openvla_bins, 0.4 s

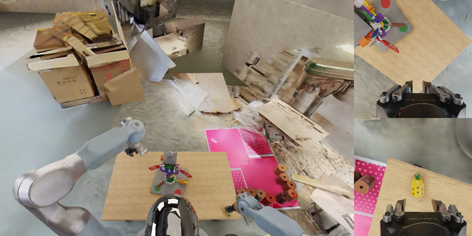R 339 587 1156, -9 48 87, -94 24 -23, 55. L -240 207 995, -19 51 84, -77 46 -45, 21. Camera 1676, 2 -68 -74

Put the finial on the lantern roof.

129 135 131 126 126 127 134 128 128 128 128 128 128 51
